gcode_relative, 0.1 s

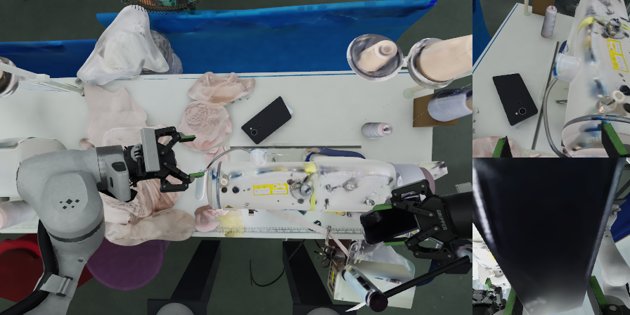R 456 -277 353, -31 72 -62, -95 -29 14, 65. L 589 111 256, 9 -84 -53, -93 -27 26, 88. Camera 621 -20 909, -6 6 -100, -1 -100 -6

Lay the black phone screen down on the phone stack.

T1 G91 G1 X1.0 Y14.8 Z4.2 A1.0 B0.1 C0.0 S24.4
T2 G91 G1 X-5.8 Y3.8 Z1.8 A-1.6 B-0.7 C0.1 S87.6
